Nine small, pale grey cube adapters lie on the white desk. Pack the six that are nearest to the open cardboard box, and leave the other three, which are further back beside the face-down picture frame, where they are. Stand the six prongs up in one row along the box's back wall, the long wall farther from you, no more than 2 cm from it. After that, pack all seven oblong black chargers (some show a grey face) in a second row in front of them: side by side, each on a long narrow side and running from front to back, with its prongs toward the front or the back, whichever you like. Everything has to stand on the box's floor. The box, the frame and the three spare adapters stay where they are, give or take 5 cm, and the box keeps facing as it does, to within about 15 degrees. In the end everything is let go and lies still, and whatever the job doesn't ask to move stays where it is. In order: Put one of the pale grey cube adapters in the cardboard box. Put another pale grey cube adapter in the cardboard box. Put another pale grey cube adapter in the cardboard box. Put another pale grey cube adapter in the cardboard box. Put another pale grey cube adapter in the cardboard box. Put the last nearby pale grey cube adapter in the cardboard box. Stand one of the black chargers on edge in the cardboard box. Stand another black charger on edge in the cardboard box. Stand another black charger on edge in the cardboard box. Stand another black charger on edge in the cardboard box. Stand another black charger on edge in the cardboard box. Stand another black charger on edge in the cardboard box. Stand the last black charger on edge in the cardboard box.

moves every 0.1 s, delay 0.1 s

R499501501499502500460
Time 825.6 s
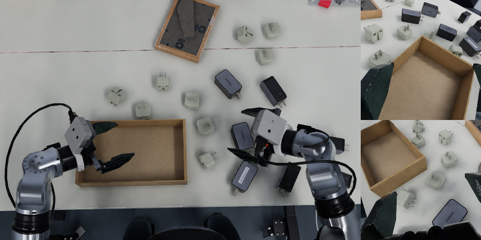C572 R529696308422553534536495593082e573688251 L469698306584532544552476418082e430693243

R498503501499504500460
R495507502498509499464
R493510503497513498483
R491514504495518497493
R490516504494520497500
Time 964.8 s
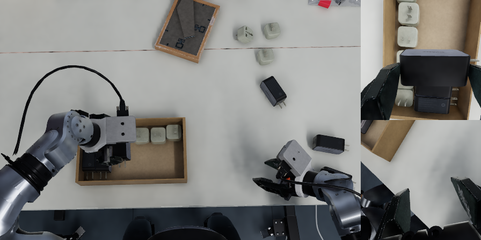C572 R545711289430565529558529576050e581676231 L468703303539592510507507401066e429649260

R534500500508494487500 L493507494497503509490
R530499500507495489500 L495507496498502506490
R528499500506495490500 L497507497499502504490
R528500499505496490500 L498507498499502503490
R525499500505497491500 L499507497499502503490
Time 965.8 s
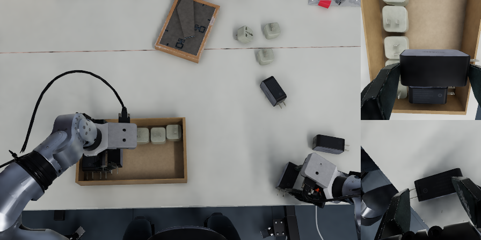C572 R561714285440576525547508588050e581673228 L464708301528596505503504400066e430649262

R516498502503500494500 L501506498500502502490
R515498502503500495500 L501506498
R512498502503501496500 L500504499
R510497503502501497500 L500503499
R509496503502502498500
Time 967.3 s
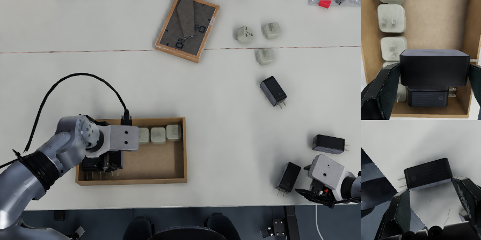C572 R566713285444578527546503589050e581672228 L464710301527596504501504400066e430650262

R499502501500500500530 L499510500
R496504502500500500518 L499515500
R494507502 L499516501
R495506501 L499511502
R494508502 L499509502
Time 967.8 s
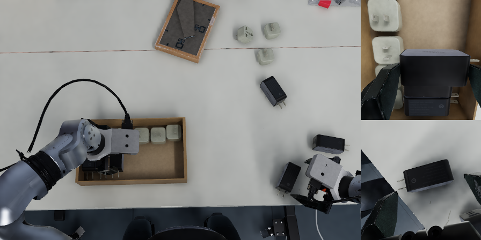C572 R565714285444579527546502589079e581673228 L464715300526596503501503400066e431652263

R493510504 L499508502
R491511504 L499508501
R492510502 L500507501
R494508501 L500504502
R495507501 L499505501
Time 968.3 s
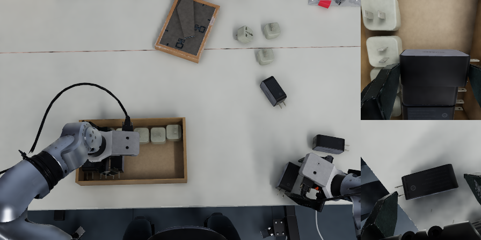C572 R562718287444579527546502589079e581675229 L464719300526596504501503400066e431654264

R494507502 L498505501
R494508502 L498506501500499499490
R494507502 L499505501
R496505501 L499502501
R497502500 L500500501
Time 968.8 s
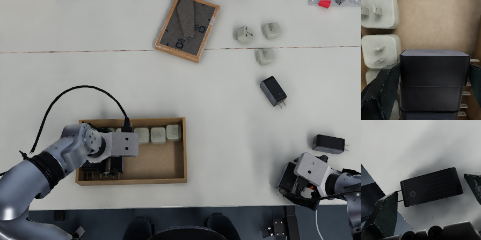C572 R561720287444579527546502589079e581676230 L463721300527596504502503400066e431655265

R498501500
R498501500
hold
hold
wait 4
R500500501501500500476 L500500500500500500514
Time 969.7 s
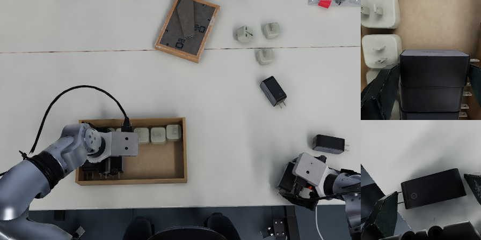C572 R560721287444579527546503589079e581676230 L463721301527596504502504400066e431655265

R500500500501500500476 L500500500500500500507
R500500500501500500486
R500499500500500500491
R500500500500500500491
R500500500500500500491
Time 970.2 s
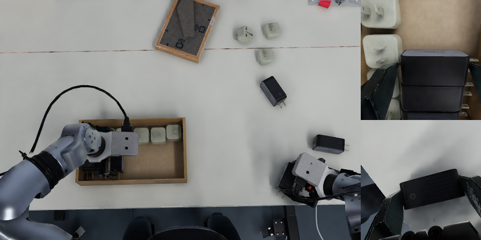C572 R560721288444578527546502589066e581676230 L463721301527596504502504400072e431655265

hold
R500493500
R500486500
R498473501
R494463503 L500499500
R483464505501497501490 L499498500
R473469507501496501490 L499496500
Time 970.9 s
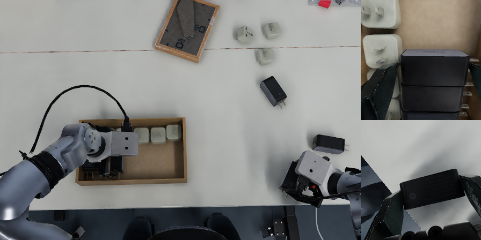C572 R560713287445580526546502589066e582672230 L463721301527596504502504400072e431655265

R465479507501495502490 L499493500
R462486507501495502490 L500491500
R460492506500494502490 L498489500
R459496503498494501490 L496488500
R460498502497495501490 L492486501
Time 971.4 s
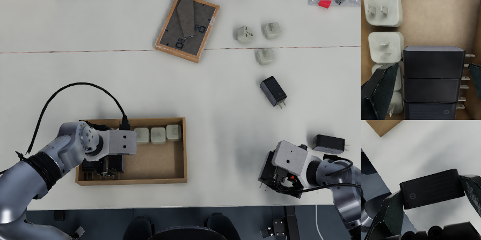C572 R545705291443579524537499593066e582667236 L462718301527596504502504400072e430653263

R460499501497495501490 L490485502
R461501500496495501490 L487486503
R462503499495495500490 L484488504
R463504498494495500490 L482491504
R464504498494495499490 L481492504
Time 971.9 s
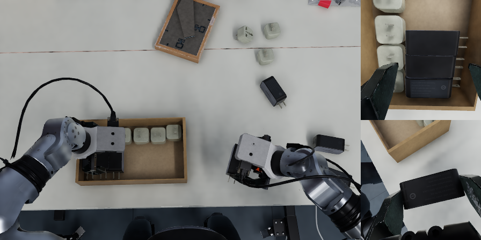C572 R528701293440577520529498596066e581668248 L458713301527596504503503400072e428652260

R465503500495495498490 L480493504
R465502501496495498490 L479494503
R465501502497495498490 L478495503
R465500503498495498490 L478496502
R465499506499496498490 L478496502
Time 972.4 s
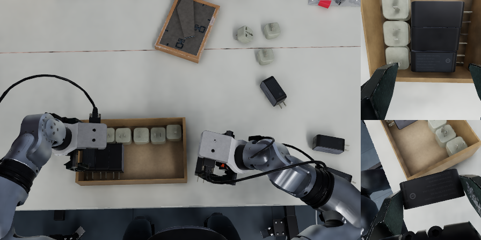C572 R509700294438578510518501598066e571675266 L448710302528596505502504400072e427652257

R465498506499496498490 L478495502
R465497507499495499490 L478495503
R464497508499495499490 L478495503
R463496509500495499490 L478495503
R463495510501496499490 L478495503
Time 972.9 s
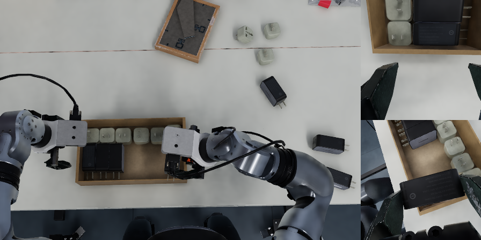C572 R492699295438578503509504600066e557675278 L439707303527596504502504400072e426652256

R464495510501496499490 L479494503
R463494510501495499490 L480494503
R462496511502495499490 L481493504
R464499510502495499490 L482494504
R477501508502497500490 L488495503
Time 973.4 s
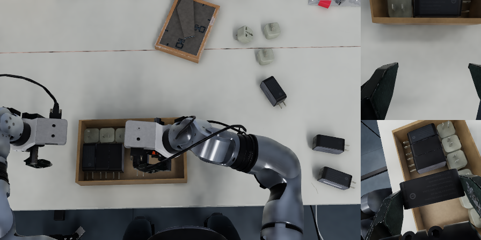C572 R477697297438579498502504600066e543672284 L430706303526597504502503400072e427653257

R486507507502498500490 L491496503
R491512505503498500490 L494496502
R490514503502498500490 L494497502
R492511503502498500490 L495497502
R494508503503498500490 L496498502
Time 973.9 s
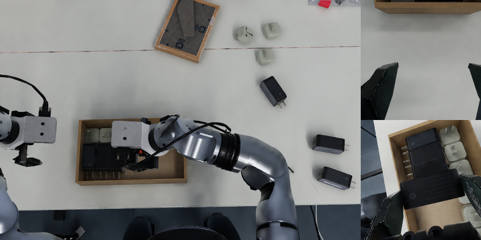C572 R470703299439579496499504600066e537673284 L425704303526596504502504400072e427655259

R496506502503498500490 L496498502
R497505501 L497499501
R497505501 L497499502
R497505502 L497498501
R496504502 L497498502
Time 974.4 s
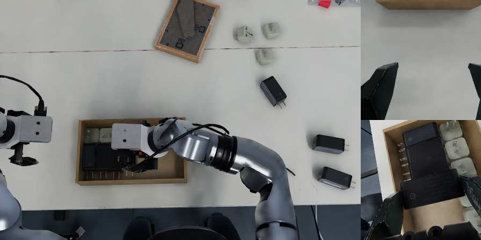C572 R470707299439579495498504600066e537676283 L423704304526596504502504400072e428656260

R496500502 L498499501
R497498501
R497496502
R497496502
R497496501
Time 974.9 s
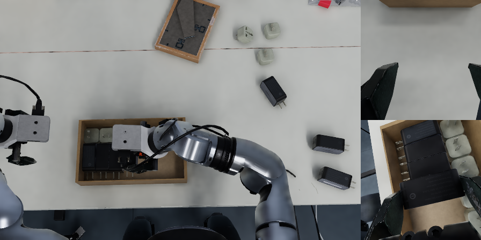C572 R470709299439579495498504600066e536676283 L422703304526596504502504400072e428656261

R497495501
R498496501
R498497501
R499498501
hold
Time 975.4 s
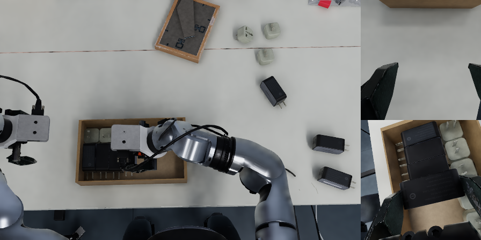C572 R469708299439579496497502600066e536676283 L423703304527596504502504400072e428656261

hold
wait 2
R500507500
R499514501499500500490
R499519501
R500519501
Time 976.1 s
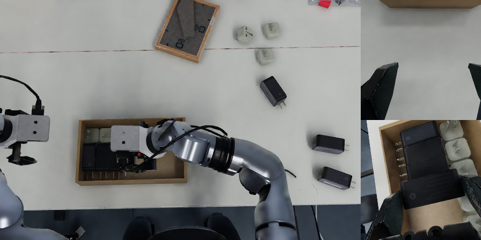C572 R469710299439579496497502600066e536677283 L423703304527596504502504400072e428656261

R500516500
R500513499
R500510499
R499510499
R498510499
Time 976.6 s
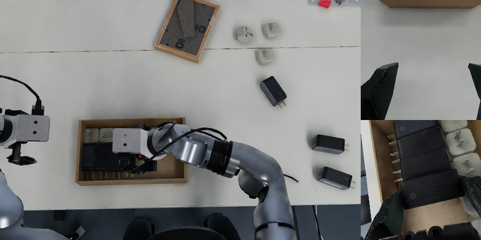C572 R469716300439579496497502600066e536680282 L423703304527596504502504400072e428656261

R499510500
R499509499
R499507499
R499504499
R500502499
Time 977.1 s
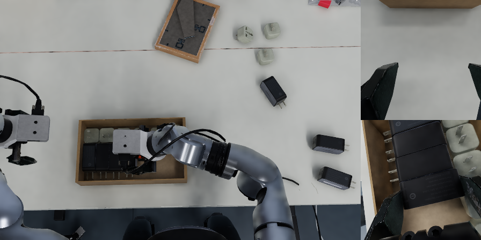C572 R468719300439579496497502600066e535681281 L423703304527596504502504400072e428656261

R500502498
R500502498
R500502498
R500501499
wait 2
R500499499499500500514
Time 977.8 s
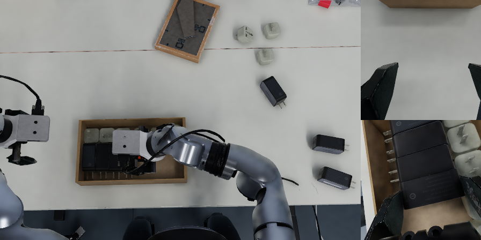C572 R468719300439579496497502600066e535681281 L423703304527596504502504400072e428656261

R500498499499500500507
R500493499
R500488500
R500475500
R501466500
